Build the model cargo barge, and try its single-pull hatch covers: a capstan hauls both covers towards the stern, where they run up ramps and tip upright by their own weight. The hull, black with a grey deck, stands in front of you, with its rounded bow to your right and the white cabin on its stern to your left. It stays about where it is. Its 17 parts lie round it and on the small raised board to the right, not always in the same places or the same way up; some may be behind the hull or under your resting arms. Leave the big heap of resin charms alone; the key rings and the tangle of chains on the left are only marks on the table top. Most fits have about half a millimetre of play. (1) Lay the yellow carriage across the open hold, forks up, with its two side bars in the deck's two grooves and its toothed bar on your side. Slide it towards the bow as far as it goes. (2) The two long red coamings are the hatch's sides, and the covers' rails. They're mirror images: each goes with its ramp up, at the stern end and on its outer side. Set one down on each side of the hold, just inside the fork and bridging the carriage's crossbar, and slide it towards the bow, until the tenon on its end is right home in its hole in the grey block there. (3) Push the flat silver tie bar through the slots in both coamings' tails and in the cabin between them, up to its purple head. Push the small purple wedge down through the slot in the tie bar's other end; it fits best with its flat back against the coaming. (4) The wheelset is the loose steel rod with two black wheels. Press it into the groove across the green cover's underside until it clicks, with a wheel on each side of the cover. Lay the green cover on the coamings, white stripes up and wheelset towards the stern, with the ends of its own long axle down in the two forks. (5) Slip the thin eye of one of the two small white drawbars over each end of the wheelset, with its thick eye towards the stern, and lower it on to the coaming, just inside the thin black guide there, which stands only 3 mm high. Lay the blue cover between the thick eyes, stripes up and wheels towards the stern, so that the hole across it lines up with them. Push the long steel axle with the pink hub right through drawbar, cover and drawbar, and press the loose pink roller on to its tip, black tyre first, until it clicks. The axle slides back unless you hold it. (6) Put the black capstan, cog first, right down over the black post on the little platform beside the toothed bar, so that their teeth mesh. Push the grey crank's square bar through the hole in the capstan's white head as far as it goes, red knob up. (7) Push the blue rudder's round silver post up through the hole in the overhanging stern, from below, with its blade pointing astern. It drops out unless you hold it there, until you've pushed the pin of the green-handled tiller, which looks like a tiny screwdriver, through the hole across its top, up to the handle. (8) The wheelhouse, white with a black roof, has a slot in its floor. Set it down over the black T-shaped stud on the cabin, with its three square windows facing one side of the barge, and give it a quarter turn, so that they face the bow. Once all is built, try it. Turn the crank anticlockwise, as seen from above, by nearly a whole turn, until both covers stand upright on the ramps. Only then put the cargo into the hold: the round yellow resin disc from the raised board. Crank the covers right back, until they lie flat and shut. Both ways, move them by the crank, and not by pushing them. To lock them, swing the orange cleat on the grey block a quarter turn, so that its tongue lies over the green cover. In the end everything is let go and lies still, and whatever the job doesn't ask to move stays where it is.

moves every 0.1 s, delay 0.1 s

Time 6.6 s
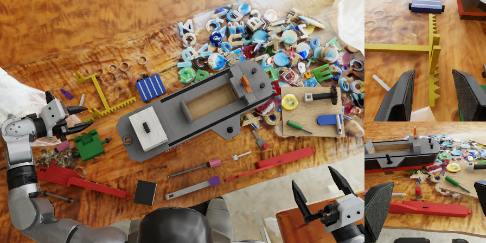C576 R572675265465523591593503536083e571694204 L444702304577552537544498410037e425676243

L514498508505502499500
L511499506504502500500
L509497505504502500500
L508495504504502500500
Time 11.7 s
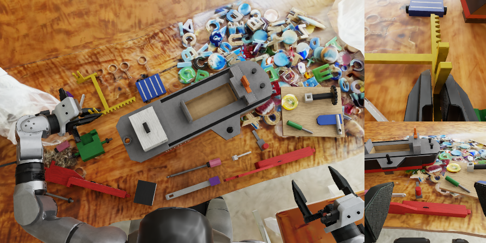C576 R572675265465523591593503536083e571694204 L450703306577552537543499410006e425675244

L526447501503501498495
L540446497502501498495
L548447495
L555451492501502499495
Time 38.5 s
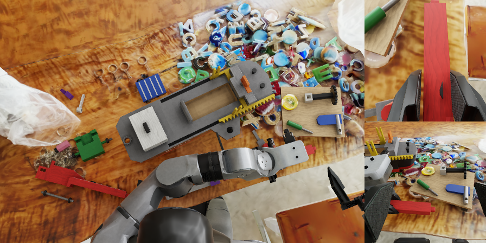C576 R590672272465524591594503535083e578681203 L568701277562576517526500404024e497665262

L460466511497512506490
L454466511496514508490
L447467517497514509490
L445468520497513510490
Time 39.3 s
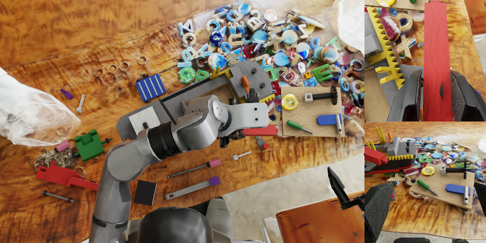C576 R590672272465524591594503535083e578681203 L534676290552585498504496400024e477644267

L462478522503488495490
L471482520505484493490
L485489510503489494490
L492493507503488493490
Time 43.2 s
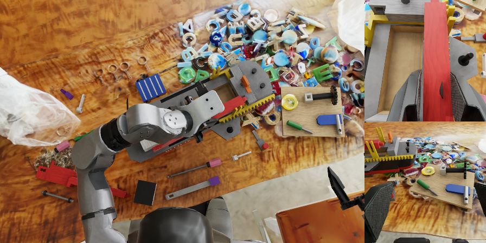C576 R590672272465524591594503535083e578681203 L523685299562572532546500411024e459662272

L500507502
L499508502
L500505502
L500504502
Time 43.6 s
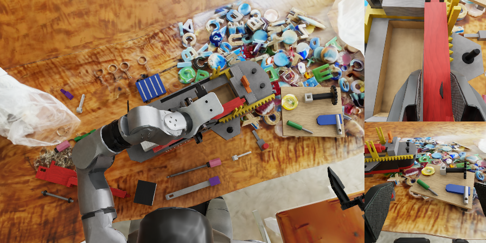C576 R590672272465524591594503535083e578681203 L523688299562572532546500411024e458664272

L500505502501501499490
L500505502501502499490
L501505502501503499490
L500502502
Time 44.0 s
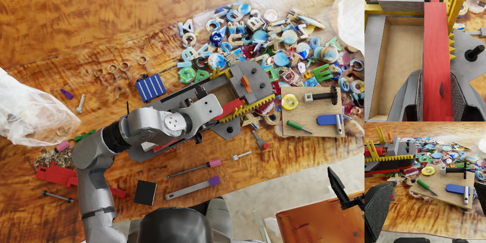C576 R590672272465524591594503535083e578681203 L523690299562572531544500410024e458665272

L500501502
L500499502
L499498502
L499498502
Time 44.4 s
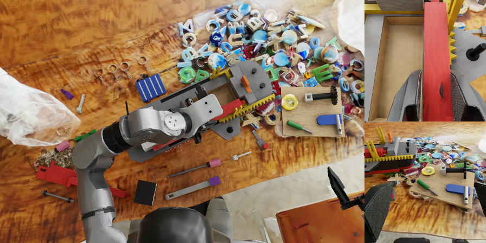C576 R590672272465524591594503535083e578681203 L523691299563572531543501410024e458666272

L500498501
L500498501
hold
L500498501
L500498501
L500498501
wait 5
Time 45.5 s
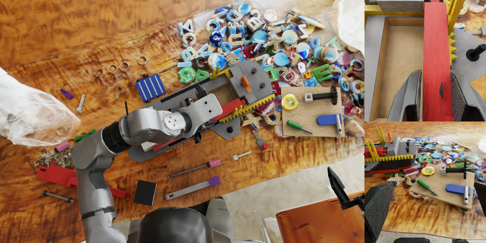C576 R590672272465524591594503535083e578681203 L523690299563571531543501410024e457666272

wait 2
L500501501
L501502501
L502502502
L503502502
L504502502
L504501502
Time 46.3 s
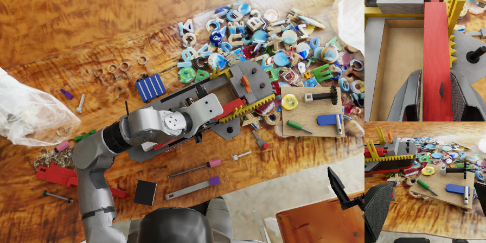C576 R590672272465524591594503535083e578681203 L524691300564571531543501410024e458666272

L504501503
L505501503
L505501503
L506500503
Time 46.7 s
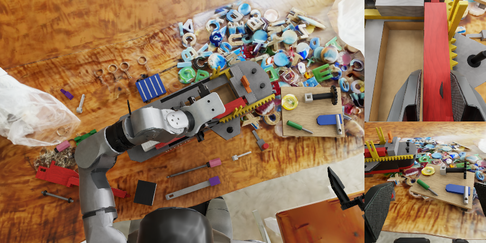C576 R590672272465524591594503535083e578681203 L525691300563571531543501410024e459666272

L506500503
L506500503
L503500502
hold
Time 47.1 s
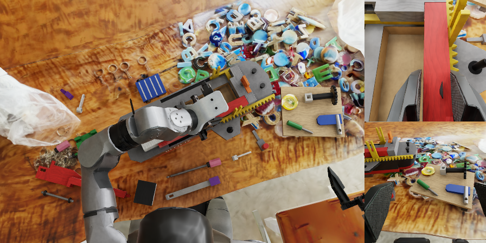C576 R590672272465524591594503535083e578681203 L526691301563571531543500410024e461665273

hold
hold
L501500500500501501516
L501500500500501500516
L501500500500501500514
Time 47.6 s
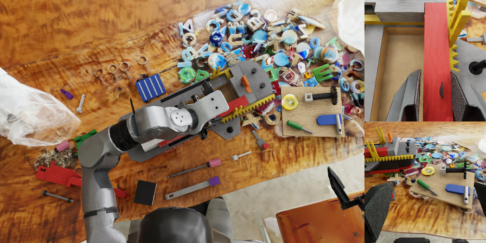C576 R590672272465524591594503535083e578681203 L527691301563571531543501410037e461665273

hold
hold
hold
hold
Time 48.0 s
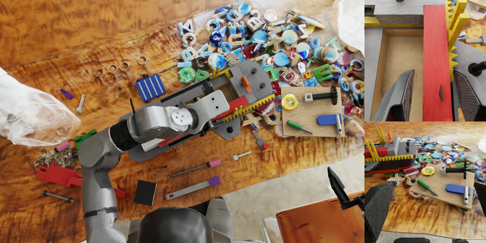C576 R590672272465524591594503535083e578681203 L527691301564571530542501409039e461665273

L499500499
L498498499
L494493497
L491488496500499500500
L485482496501498498500
L482479494502499498500
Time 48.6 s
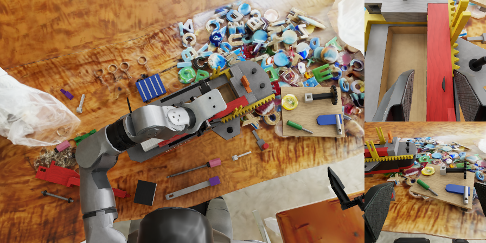C576 R590672272465524591594503535083e578681203 L524688301563571532544501410039e458664272

L473480498507496496500
L467484499510495494500
L477489499508497494500
L478491497510497493500
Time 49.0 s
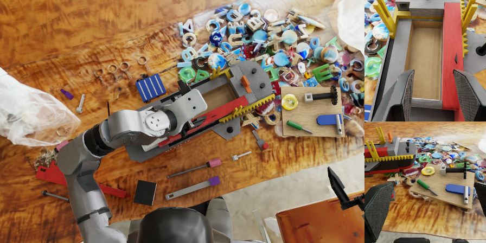C576 R590672272465524591594503535083e578681203 L512683302563565542550507414039e448665269

L472490500513494492500
L473491501512493493500
L475487499513494492500
L470488499514493491500
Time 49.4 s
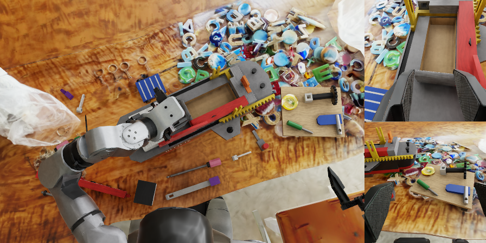C576 R590672272465524591594503535083e578681203 L504681301565554553557512418039e438670262

L471491500512493493500e477518475
L475485497513495491500e480517472
L469484497513493490500
L466488498512492493500
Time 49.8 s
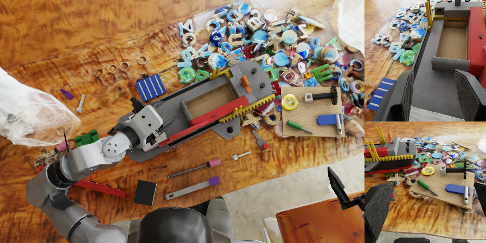C576 R590672272465524591594503535083e578681203 L492681301563542565566515427039e430675251

L470480496514493492500
L467481494513493491500
L463486493511492492500
L463478493512492492500
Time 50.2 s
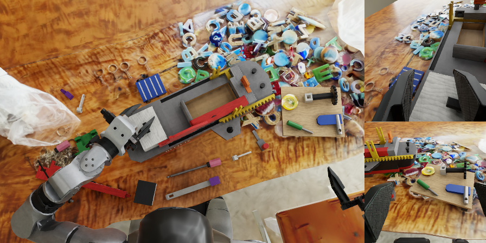C576 R590672272465524591594503535083e578681203 L480679299560528574574514434039e424680236

L462477491511492493500
L459482489508491493500
L471487492506494496500
L471491491502494498500
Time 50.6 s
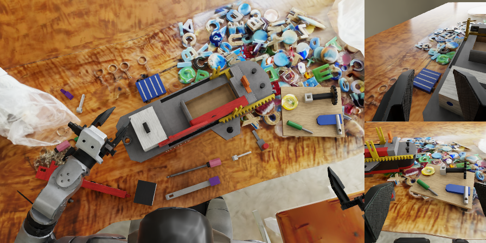C576 R590672272465524591594503535083e578681203 L467672296554514583582512444039e424685224

L468495488499494498500
L460496485497492496500
L471496489497494497500
L472497487494495499500
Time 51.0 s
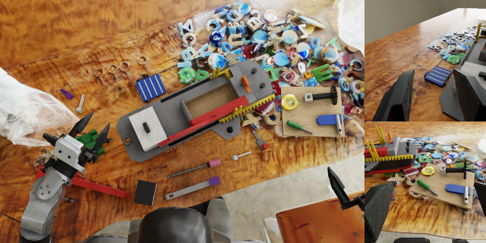C576 R590672272465524591594503535083e578681203 L456669292548512587586510451039e425687217

L469498484492495499500
L462497481490493499500
L473497486493495499500
L474498484490495500500
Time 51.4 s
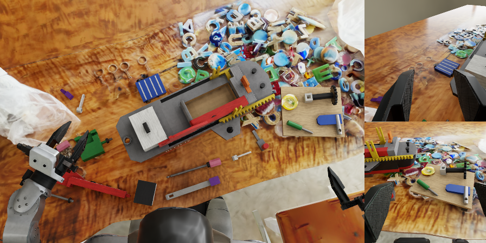C576 R590672272465524591594503535083e578681203 L445667286542518589590505456039e424684212

L471499481488495501500
L465498477485493502500
L464497475484492502500
L464497475483492503500
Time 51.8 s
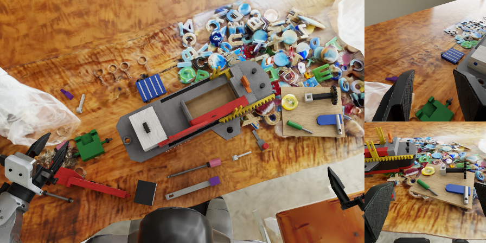C576 R590672272465524591594503535083e578681203 L435666279537531588592501461039e423677208

L469497478485493503500
L469496476485493505500e504466482
L469496474485493505500e507464481
L474495478487494506500
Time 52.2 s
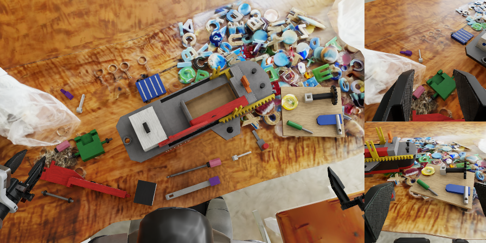C576 R590672272465524591594503535083e578681203 L425665270528550582595498469039e424667203

L479493481491496505500
L483495482491496505500
L484497483491496504500
L487498486492496503500
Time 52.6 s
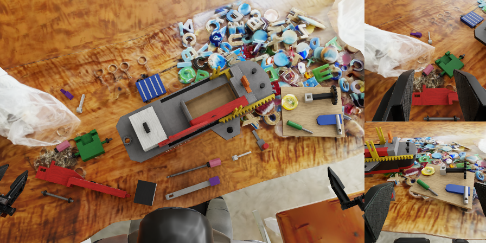C576 R590672272465524591594503535083e578681203 L419662264522559578596500473039e426659199

L489499488494497503500
L491501492495497502500
L492502492495497502500
L494502493495497501500e507487494
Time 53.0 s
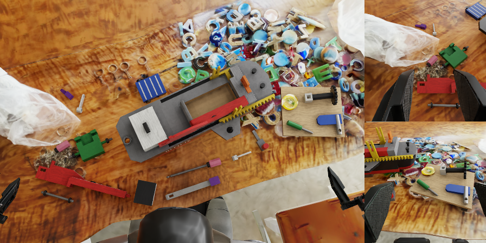C576 R590672272465524591594503535083e578681203 L417662261519563576597502474039e428656198

L494502492495498501500e508485493
L496501493496499500500
L495500494496498501500
L495501494496498501500
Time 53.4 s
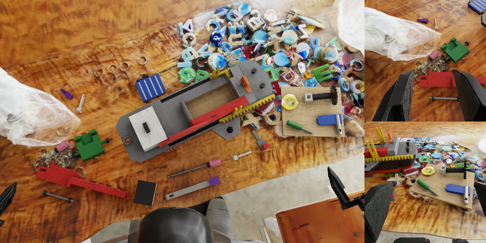C576 R590672272465524591594503535083e578681203 L415662259517566573597502475039e429653196

L496501496496498501500
L496502497497498500500
L497502498497498500500
L497503498497498500500
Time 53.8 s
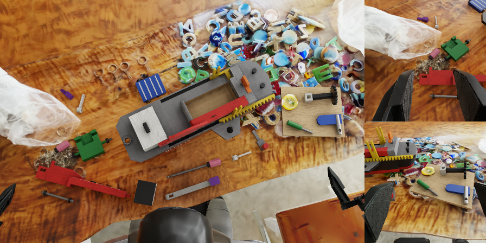C576 R590672272465524591594503535083e578681203 L415661258517566573597502475039e430652196

L497503498497498500500
L497503498497498500500
L497503498497498500500
L497503498497498500500
L497503498497498500500
L498502498
L499501499
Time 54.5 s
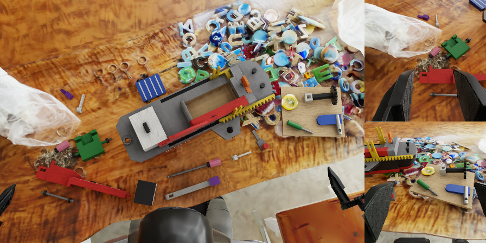C576 R590672272465524591594503535083e578681203 L415662258517568572597502476039e430652196

hold
hold
hold
R494503499499498500464
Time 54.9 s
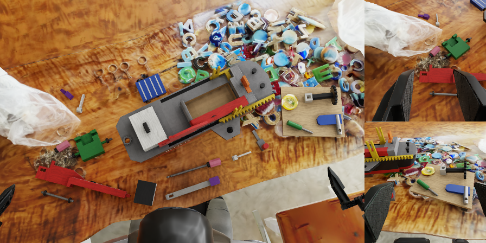C576 R590672272465524591594503535083e578681203 L415662258516568572597502476039e430651196

R488505499498496501464
R486506499498495501477
R485507498497494502495
R484508498496494502500
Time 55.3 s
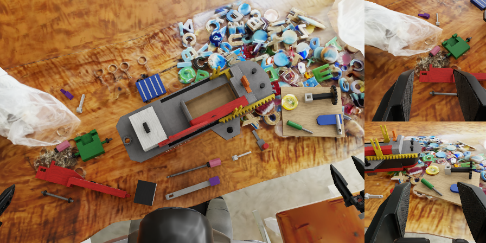C576 R587673271461525589592503539046e578682203 L415662258516568572597502476039e430651196

R482509498496494502500
R482508498496494502500
R482508497496494502500e498497492
R482508497496494501500e498495492
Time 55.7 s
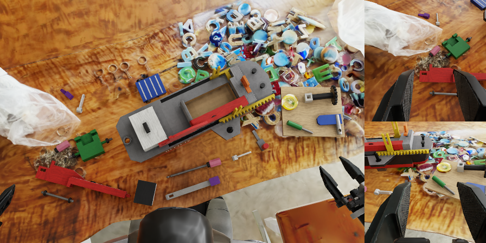C576 R581676270455528585589507545046e577682202 L415662258516568572597502476039e430651196

R486506498498495501500
R486504499499495501500
R485505499497495502500
R482506498496494502500
